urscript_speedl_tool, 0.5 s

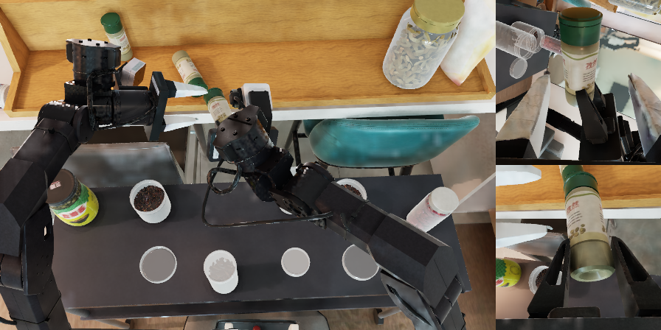R -39 613 383, -37 48 79, 92 31 24, 36. L -97 602 414, 87 41 28, 34 -90 27, 62. Camera 776, -1 89 45, 100 1 0

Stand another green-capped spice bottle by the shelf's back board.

speedl(in_tool([0.000, 0.000, 0.000, 0.00, 0.00, 0.00]), a=5) # right
rq_move(255) # right
speedl(in_tool([0.001, 0.000, 0.073, 0.00, 0.00, -0.01]), a=5) # left
rq_move(106) # left
